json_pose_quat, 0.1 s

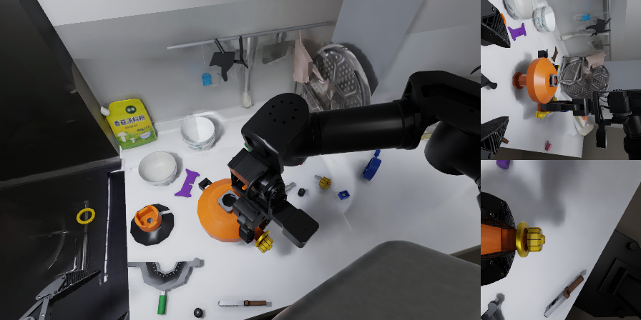R 346 -15 126, -7 -4 -100, -49 87 0, 30. L 281 280 224, 48 -84 -27, -87 -49 -1, 92. Camera 143 81 766, 54 -15 -83, -26 -97 0
{"right": {"position": [0.346, -0.015, 0.126], "rotation": [0.039, 0.253, -0.967, 0.009], "gripper": 0.030}, "left": {"position": [0.281, 0.280, 0.224], "rotation": [0.301, 0.685, -0.405, 0.525], "gripper": 0.092}}

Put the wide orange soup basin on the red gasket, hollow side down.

{"right": {"position": [0.346, -0.015, 0.124], "gripper": 0.000}}
